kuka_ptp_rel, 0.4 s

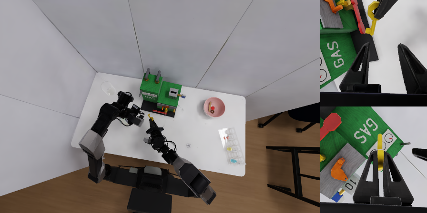R joints 55 122 -57 -53 -23 -126, 366 60 144, 84 50 -22, -18 64 75, 7. L joints -19 124 -126 72 -27 93, 372 121 184, 10 -53 -84, -88 35 -32, 41. Camera 235 -16 952, 27 4 -96, 16 -99 0

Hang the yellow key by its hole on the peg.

R: PTP_REL {A1 -0.91, A2 -0.84, A3 1.45, A4 -1.17, A5 6.09, A6 -6.14}
R: GRIP(0.0)
L: PTP_REL {A1 -0.89, A2 1.55, A3 -3.17, A4 1.85, A5 -0.62, A6 4.50}
L: GRIP(39.9)
